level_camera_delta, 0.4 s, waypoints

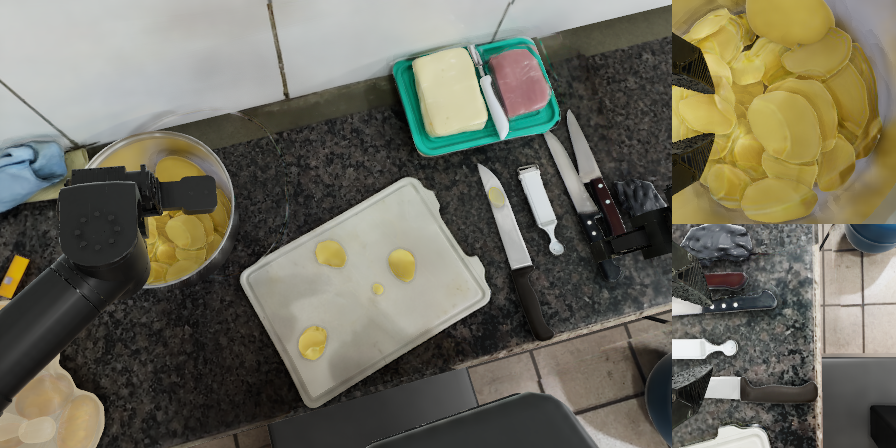R 416 796 140, 0 100 0, -97 0 -25, 56. L -325 885 183, -20 98 -1, 15 2 -99, 38. Camera 958, 0 98 22, 100 0 0

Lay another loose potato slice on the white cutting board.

R500500500499500500501 L499490499499500499492
